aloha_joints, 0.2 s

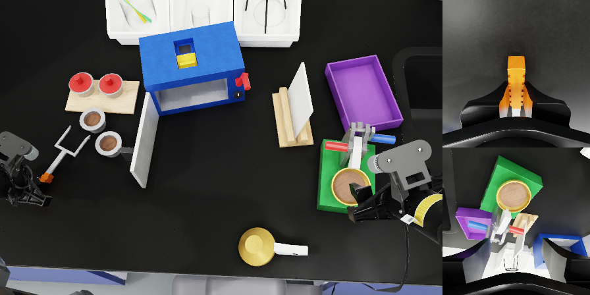R joints 19 54 -45 3 48 -3, 233 -209 193, 58 22 -79, -36 93 0, 70. L joints 44 98 -52 -26 46 86, 269 458 28, 31 -17 -94, 43 90 -2, 16. Camera 0 3 845, 41 7 -91, 5 -100 -5
[0.764, 1.706, -0.912, -0.451, 0.808, 1.508, 0.19, 0.329, 0.946, -0.780, 0.044, 0.844, -0.051, 0.81]

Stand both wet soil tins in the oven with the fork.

[0.700, 1.635, -0.819, -0.416, 0.738, 1.400, 0.00, 0.329, 0.946, -0.780, 0.044, 0.844, -0.051, 0.82]
